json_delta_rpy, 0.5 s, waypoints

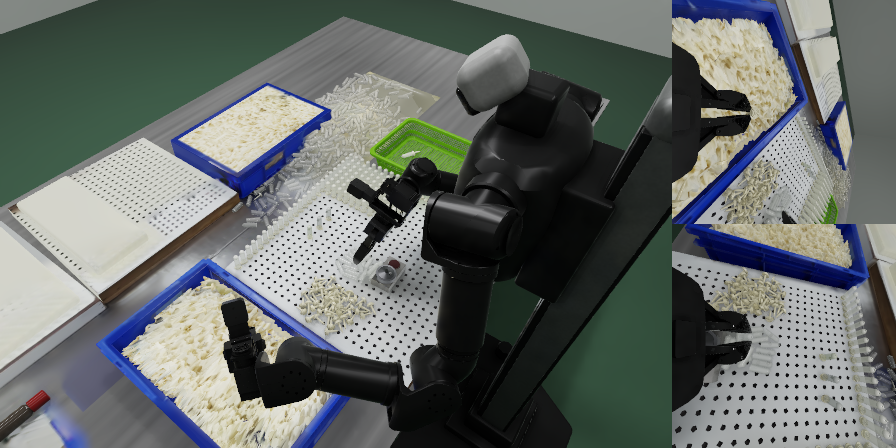R 319 76 52, 26 31 -92, 13 -95 -29, 13. L 390 458 104, 63 -44 -64, -57 -82 0, 3. Camera -124 772 1075, 41 -55 -73, -80 -60 0

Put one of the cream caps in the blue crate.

{"right": {"position": {"x": -0.5, "y": -0.7, "z": -0.1}, "rotation": {"roll": 0.0, "pitch": 0.1, "yaw": 0.0}, "grip": 0.00}, "left": {"position": {"x": -3.3, "y": 17.6, "z": -54.0}, "rotation": {"roll": 0.1, "pitch": 0.5, "yaw": 0.1}, "grip": 0.00}}
